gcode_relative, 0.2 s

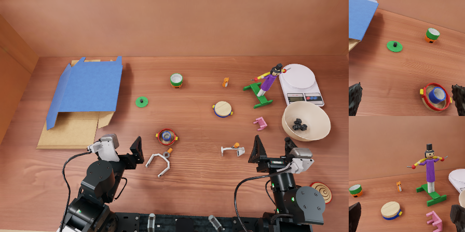R 242 -253 207, 100 2 -2, 2 -99 -15, 92. L 248 198 157, 93 -10 -36, 0 -97 26, 92. Camera 49 6 752, 44 5 -90, 3 -100 -4

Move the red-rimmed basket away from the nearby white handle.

T2 G91 G1 X9.0 Y-17.5 Z-9.5 A-2.9 B10.6 C4.4 S91.6
